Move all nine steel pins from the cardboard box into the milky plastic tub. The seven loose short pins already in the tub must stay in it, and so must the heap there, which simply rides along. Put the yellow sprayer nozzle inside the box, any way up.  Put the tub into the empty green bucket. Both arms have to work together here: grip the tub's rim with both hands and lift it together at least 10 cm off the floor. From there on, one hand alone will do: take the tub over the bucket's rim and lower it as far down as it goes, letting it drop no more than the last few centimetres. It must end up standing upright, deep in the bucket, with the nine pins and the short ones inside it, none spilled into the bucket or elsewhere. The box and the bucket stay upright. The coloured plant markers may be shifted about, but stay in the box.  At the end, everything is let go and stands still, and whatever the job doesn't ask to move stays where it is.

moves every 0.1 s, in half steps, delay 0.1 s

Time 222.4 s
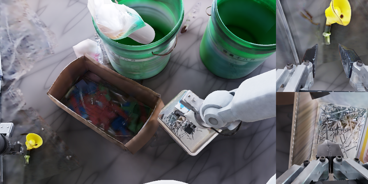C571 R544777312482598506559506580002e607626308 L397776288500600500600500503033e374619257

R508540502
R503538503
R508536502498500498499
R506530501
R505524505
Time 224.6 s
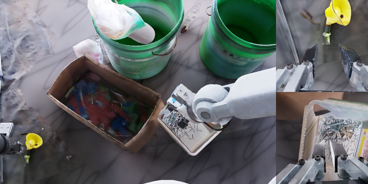C571 R536766316483598508559504581010e610626305 L397776288500600500600500503033e374619257

R427406531513500507500
R428446527515502507500
R424480526519500508500
R431500517515500507500
R456502506507500506500
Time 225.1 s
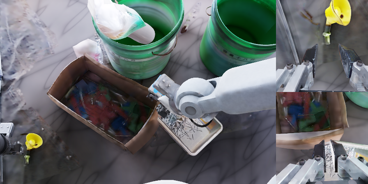C571 R518751324477595522560496580010e607623308 L397776288500600500600500503033e374619257

R459512517507502504500
R452524530510502502500
R440528529507500504500
R465520521
R468524525504502501500
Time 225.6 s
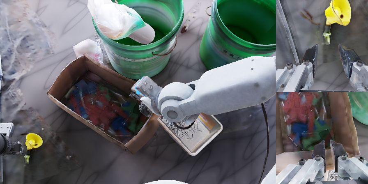C571 R505755329473592528560494579010e597629314 L397776288500600500600500503033e374619257

R458534532506502501500
R449540534506502501500
R470528524
R470526526504502501500e475532503
R460534532e467542503
